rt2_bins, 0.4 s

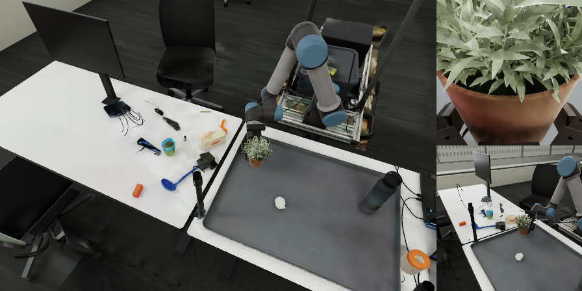R 499 -218 74, 84 41 -34, 44 -90 1, 75. Camera 1311 -62 1138, -59 -26 -77, -41 91 0

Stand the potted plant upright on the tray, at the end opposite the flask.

0 128 127 113 128 128 128 136
